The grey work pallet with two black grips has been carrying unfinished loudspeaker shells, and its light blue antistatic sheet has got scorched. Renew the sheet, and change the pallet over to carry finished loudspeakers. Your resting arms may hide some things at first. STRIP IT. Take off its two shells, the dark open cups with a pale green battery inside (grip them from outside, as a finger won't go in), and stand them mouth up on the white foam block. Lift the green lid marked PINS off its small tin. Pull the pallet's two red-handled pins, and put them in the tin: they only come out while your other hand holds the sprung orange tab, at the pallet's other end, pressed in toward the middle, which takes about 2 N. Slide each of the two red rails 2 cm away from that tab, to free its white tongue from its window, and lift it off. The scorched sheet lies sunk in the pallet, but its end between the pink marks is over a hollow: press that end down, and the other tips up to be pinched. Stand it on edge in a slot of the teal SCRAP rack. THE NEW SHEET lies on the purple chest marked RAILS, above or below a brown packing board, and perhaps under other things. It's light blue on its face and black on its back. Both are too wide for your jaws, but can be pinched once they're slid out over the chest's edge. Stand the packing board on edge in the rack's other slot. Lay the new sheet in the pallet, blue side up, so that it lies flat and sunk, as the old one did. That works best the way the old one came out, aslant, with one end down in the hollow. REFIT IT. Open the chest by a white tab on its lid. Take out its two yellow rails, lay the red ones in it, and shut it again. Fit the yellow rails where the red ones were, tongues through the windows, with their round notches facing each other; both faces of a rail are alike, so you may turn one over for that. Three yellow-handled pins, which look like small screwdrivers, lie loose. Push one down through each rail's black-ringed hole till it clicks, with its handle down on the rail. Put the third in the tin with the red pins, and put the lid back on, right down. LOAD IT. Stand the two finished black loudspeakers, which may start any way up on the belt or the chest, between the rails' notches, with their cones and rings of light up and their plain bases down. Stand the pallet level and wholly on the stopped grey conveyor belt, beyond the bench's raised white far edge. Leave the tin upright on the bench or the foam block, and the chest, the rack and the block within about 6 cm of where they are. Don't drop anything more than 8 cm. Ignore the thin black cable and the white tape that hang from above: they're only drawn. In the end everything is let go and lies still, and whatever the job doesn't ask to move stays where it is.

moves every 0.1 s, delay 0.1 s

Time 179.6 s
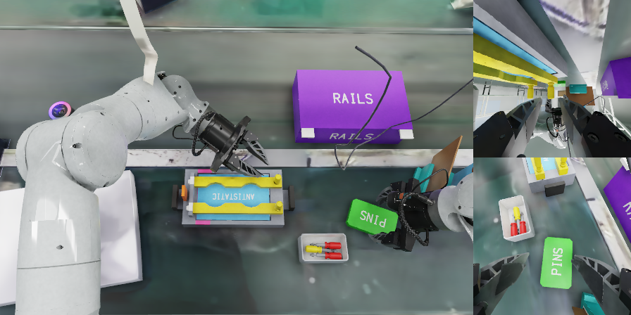C567 R578699296462592512532500595078e616627212 L515693322578543454551499586028e442612298

R510509502498503496500
R503504500
hold
hold
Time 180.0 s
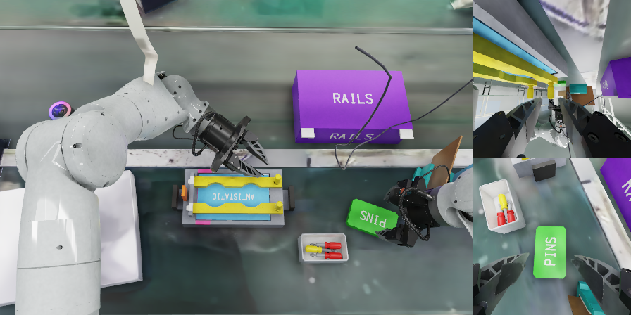C567 R582702297468594512536500593078e616625214 L515693322578543454551499586028e442612298

hold
R498506500
R497512500
R494519500
R493524501
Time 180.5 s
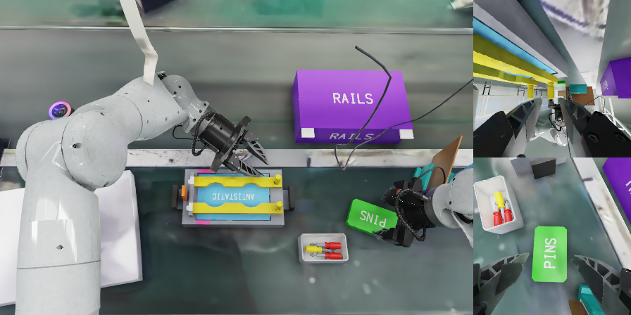C567 R581705298468594513536500593078e617625216 L515693322578543454551499586028e442612298

R493521500
R494516499
R497509500500500500477
R499503499500500500477
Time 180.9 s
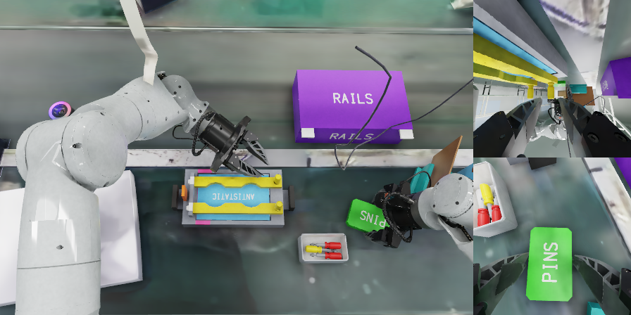C567 R579713298468594512536500593074e617624219 L515693322578543454551499586028e442612298

R500500499500500500487
R500500499500500500488
R500500500500500500488
R500500500500500501488
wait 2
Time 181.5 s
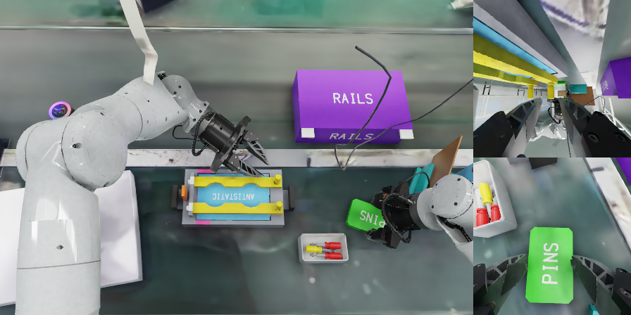C567 R578713298468594512536500593069e617624219 L515693322578543454551499586028e442612298

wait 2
R501493499
R501485499
R495467501501498499490
R490455499501496499490
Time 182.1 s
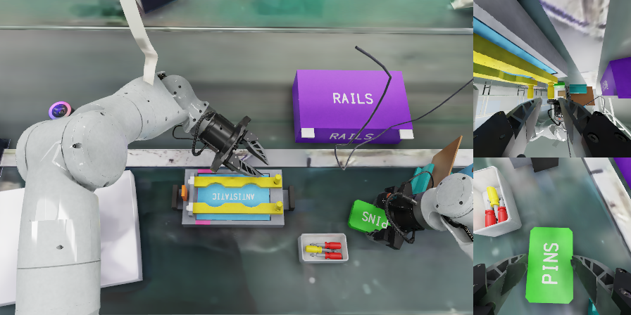C567 R579709297468594511536502593069e617625218 L515693322578543454551499586028e442612298

R476447494502491500490
R467446489503487500490
R453465482503485500490
R444485477502485500490
